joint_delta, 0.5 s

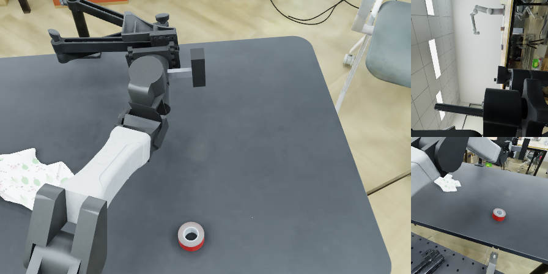R joints -17 155 131 33 -21 92, 719 -118 233, 99 7 15, 15 -2 -99, 71. Camera 55 -266 804, 57 0 -82, -1 -100 0

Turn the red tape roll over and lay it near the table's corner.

R478477271889493568502
